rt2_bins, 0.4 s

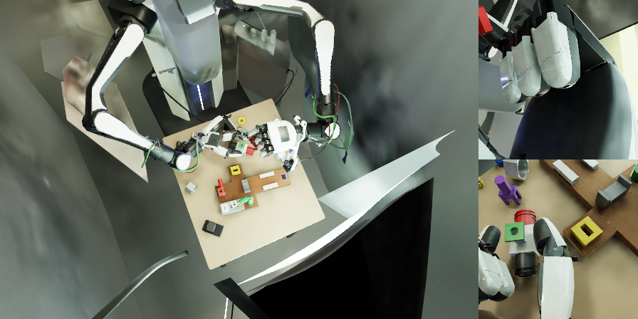R 340 44 47, 40 50 -77, 77 -64 -1, 40, tips 43 106 67, 46 41 73, 22 75 5, 35 74 -9, 46 75 -28. L 382 55 230, -79 -49 -37, 10 -70 71, 24, tips 39 -99 72, 39 -47 74, 22 -73 14, 36 -74 -2, 51 -73 -16. Camera 766 -135 1452, -26 10 -96, 37 93 0

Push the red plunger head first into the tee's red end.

0 128 128 113 128 128 128 129 128 128 128 128 128 128 128 128 128 128 128 128 128 128 128 128 128 128 128 128 128 219 128 128 128 128 128 128 128 128 128 128 128 128 128 128 128
